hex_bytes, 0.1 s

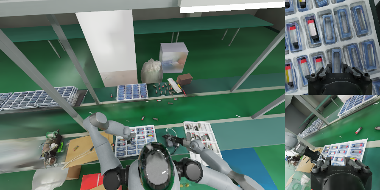R 180 1090 388, -82 39 42, 56 70 44, 35. L -155 1271 384, 10 100 -1, -12 0 -99, 26. Camera 1298, -2 77 64, 100 3 0

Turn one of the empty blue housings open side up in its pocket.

7F979884A8757E7872A9A8067FC7BC800800800CF0
